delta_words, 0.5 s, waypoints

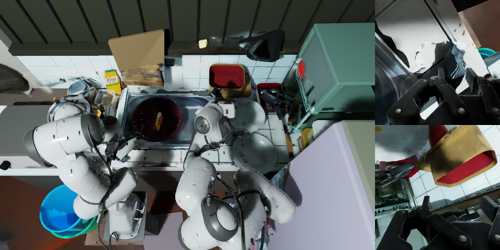R 187 950 681, 41 49 77, -72 -34 61, 87. L -405 1250 475, -10 99 -14, -59 -17 -79, 44. Camera 1369, -1 88 48, 100 1 0

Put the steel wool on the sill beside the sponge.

R right 0 tipaway 0 open 1 L left 3 near 1 tipaway 0 close 43
